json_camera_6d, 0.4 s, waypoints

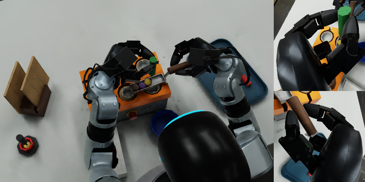R 107 -58 913, -66 56 50, -37 -82 43, 17, tips 13 75 130, 13 95 130, -36 41 63. L 35 -69 835, 96 11 26, 2 90 -43, 16, tips 5 -77 127, 5 -96 128, -41 -45 60. Camera 950, 0 -43 -90
{"right": {"position": [0.107, -0.058, 0.913], "rotation": [-0.650, -0.101, -0.753, -0.373, -0.821, 0.433], "gripper": 0.017, "thumb": [0.013, 0.075, 0.130], "index": [0.013, 0.095, 0.130], "middle": [-0.036, 0.041, 0.063]}, "left": {"position": [0.035, -0.069, 0.835], "rotation": [0.282, -0.418, -0.864, 0.018, 0.902, -0.431], "gripper": 0.016, "thumb": [0.005, -0.077, 0.127], "index": [0.005, -0.096, 0.128], "middle": [-0.041, -0.045, 0.060]}}

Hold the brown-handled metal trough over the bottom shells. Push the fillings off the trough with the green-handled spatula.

{"right": {"position": [0.107, -0.058, 0.913], "rotation": [-0.650, -0.098, -0.753, -0.375, -0.821, 0.431], "gripper": 0.000, "thumb": [0.013, 0.075, 0.130], "index": [0.013, 0.095, 0.130], "middle": [-0.036, 0.041, 0.063]}, "left": {"position": [0.022, -0.063, 0.833], "rotation": [0.277, -0.421, -0.864, 0.019, 0.901, -0.434], "gripper": 0.000, "thumb": [0.005, -0.077, 0.127], "index": [0.005, -0.096, 0.128], "middle": [-0.041, -0.045, 0.060]}}
